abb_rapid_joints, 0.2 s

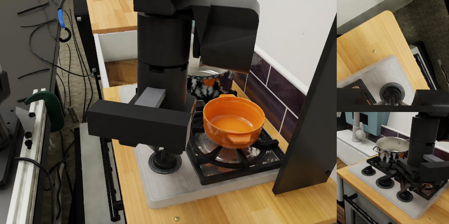R joints -29 102 75 -64 10 88, 282 -141 43, -9 -15 -98, -89 46 2, 23. Camera 210 -445 343, 19 77 -61, 97 -24 0
MoveAbsJ [-29.1,101.6,74.9,-63.7,10.0,88.0], vmax, fine, tool0;
g_MoveTo 22.8;

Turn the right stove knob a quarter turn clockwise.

MoveAbsJ [-29.1,102.0,76.0,-64.4,9.9,87.8], vmax, fine, tool0;
g_MoveTo 22.7;
